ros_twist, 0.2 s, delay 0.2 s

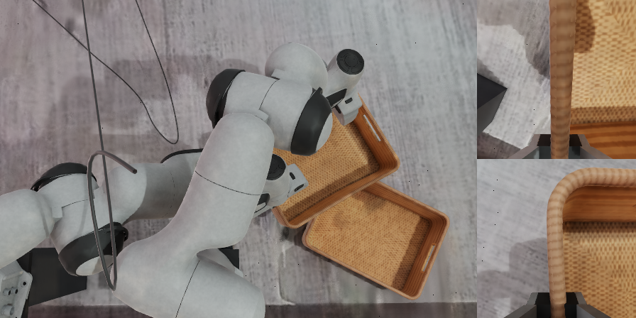R 499 -606 268, 1 0 -100, -87 -49 -1, 8. L 189 -441 265, -21 -12 -97, 49 -87 0, 9. Camera 76 -334 1514, 19 0 -98, -1 -100 0

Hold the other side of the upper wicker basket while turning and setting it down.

right_twist: {linear: {x: -0.115, y: -0.144, z: 0.025}, angular: {x: -0.01, y: 0.00, z: -0.58}}
right_gripper: {position: 0.000}
left_twist: {linear: {x: 0.001, y: 0.026, z: 0.023}, angular: {x: 0.00, y: 0.02, z: -0.56}}
left_gripper: {position: 0.000}
